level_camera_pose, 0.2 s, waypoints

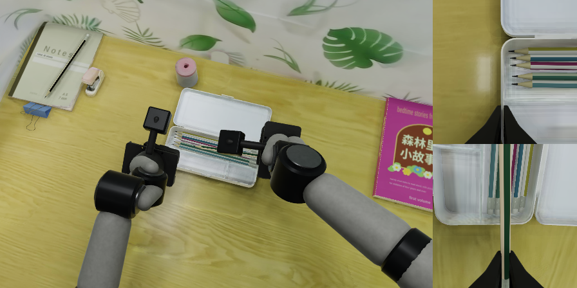R 107 740 251, -5 98 20, 17 -19 97, 6. L -113 778 275, 15 82 56, 97 1 -26, 2. Camera 804, 0 94 35, 100 0 0
R527685313495598520517481597006 L472695319515582556597501474002

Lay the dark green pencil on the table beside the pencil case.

R532685308493598516510485598001 L472695319515582556597501474000
